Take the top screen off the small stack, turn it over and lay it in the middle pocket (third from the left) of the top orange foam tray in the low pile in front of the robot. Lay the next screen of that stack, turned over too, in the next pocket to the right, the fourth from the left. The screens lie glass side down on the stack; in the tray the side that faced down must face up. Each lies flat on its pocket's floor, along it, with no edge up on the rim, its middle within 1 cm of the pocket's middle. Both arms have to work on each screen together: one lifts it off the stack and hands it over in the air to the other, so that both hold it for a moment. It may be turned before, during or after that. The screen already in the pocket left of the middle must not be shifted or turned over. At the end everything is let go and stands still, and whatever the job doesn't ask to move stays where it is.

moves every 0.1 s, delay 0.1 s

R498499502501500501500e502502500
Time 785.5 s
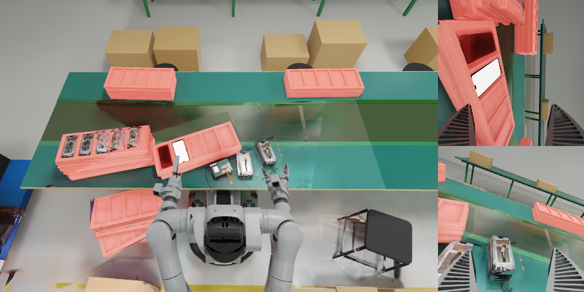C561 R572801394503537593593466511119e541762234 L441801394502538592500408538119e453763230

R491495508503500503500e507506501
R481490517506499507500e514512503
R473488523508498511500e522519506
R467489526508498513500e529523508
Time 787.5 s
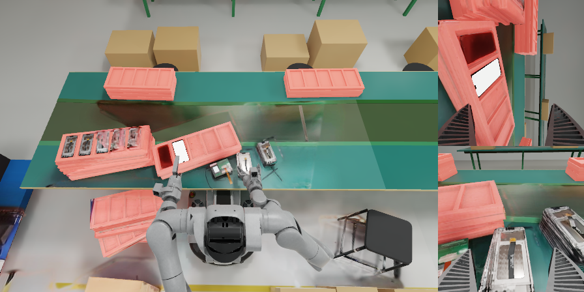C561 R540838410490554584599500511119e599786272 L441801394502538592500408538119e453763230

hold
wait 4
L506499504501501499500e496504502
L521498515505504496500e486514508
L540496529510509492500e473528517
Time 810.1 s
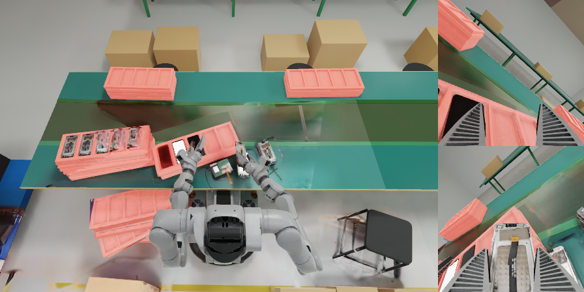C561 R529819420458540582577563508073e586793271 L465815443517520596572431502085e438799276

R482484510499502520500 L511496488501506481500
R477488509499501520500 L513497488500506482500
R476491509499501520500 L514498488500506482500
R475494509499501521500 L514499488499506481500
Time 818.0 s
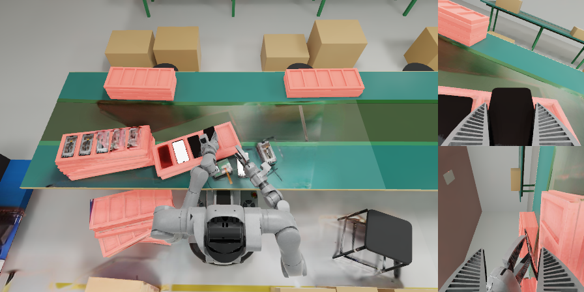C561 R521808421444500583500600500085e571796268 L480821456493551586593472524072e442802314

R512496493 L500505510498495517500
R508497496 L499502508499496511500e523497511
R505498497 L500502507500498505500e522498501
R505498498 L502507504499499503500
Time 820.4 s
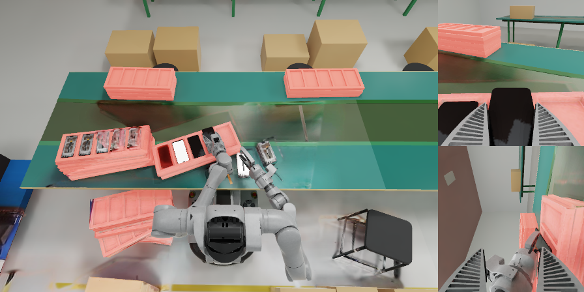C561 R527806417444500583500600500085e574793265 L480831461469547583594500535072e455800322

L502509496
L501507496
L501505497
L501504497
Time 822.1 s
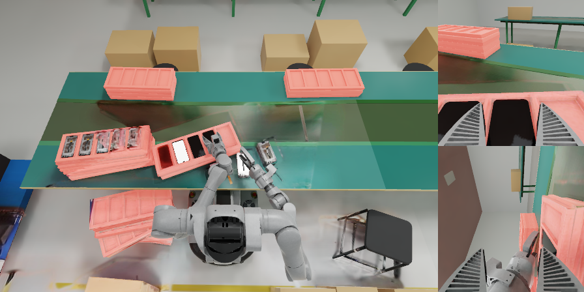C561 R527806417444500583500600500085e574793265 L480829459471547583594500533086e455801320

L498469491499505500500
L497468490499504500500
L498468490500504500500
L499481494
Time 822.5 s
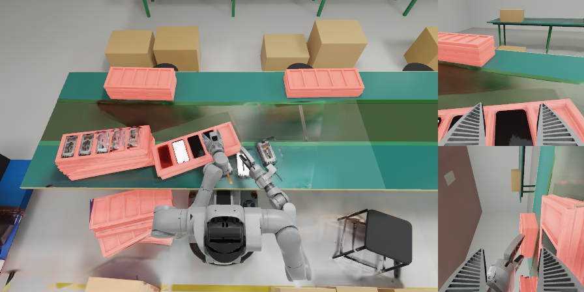C561 R527806417444500583500600500085e574793265 L481815455476547585596501527086e454801320

L498495498
hold
hold
hold
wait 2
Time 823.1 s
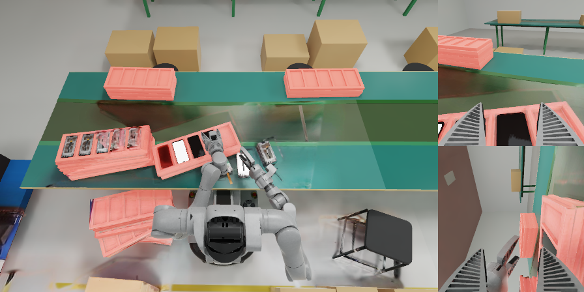C561 R527806417444500583500600500085e574793265 L481810454478547586597500524086e454801319

hold
hold
hold
hold
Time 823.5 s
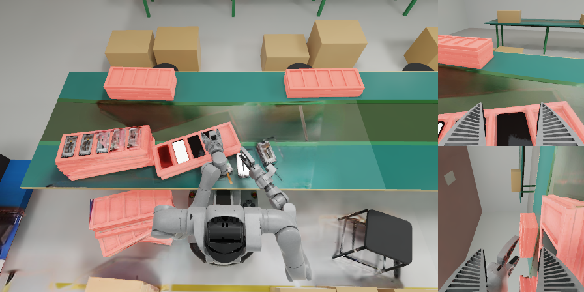C561 R527806417444500583500600500085e574793265 L480811454478547586597500524086e454801319

hold
hold
hold
hold
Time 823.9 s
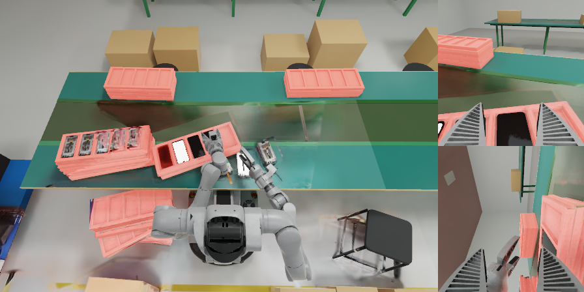C561 R527806417444500583500600500085e574793265 L480811454478547586597500524086e454801319

hold
hold
hold
hold
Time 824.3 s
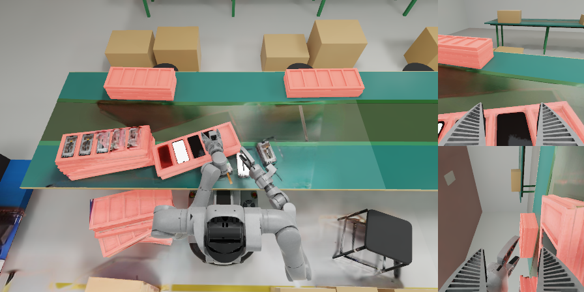C561 R527806417444500583500600500085e574793265 L480811454478547586597500524086e454801319

done
